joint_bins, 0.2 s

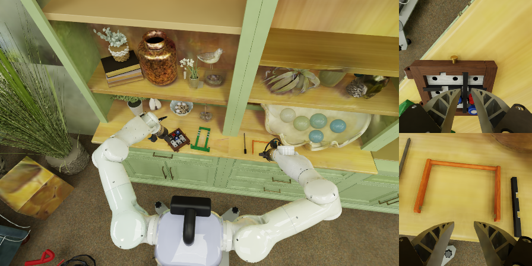R joints 31 -28 -68 -87 117 25 -6, 522 -420 51, 48 2 -87, 5 -100 0, 24. L joints -14 -60 54 -63 87 -30 30, 589 208 58, 24 -25 -94, 73 68 1, 13. Camera -100 -33 1222, 54 3 -84, 7 -100 1

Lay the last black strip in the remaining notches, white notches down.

131 136 123 139 119 130 141 80 128 128 128 128 128 128 128 41
